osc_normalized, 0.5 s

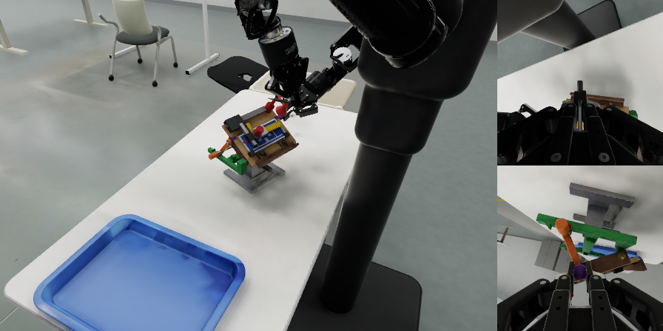R 316 -60 163, 36 80 -48, -93 27 -26, 17. L 211 110 310, -27 -23 -93, 23 93 -30, 6. Camera -76 807 677, 41 -69 -60, -86 -52 1

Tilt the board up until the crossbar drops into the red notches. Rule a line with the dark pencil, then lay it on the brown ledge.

[-0.002, -0.009, 0.002, -0.001, 0.001, -0.005, 0.07, 0.000, 0.000, 0.000, 0.000, 0.000, 0.000, 1.00]
